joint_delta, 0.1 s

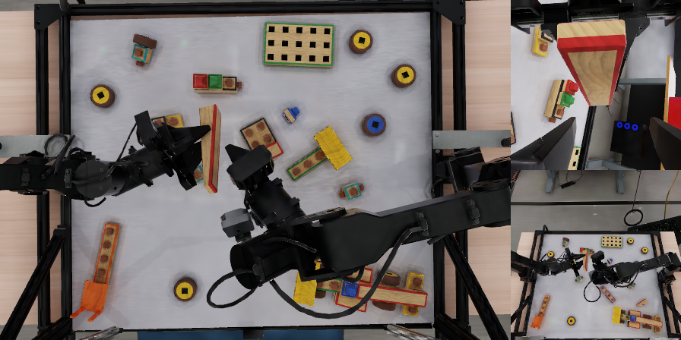R joints 14 109 103 -47 52 -34, 21 21 265, 67 55 -50, 49 18 86, 51. L joints -2 79 25 53 -27 -121, 63 73 217, 42 -91 0, -46 -22 -86, 31. Camera 0 -11 858, 0 0 -100, -1 -100 0

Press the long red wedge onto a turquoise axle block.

R507504470554500465501 L500500500500500500469
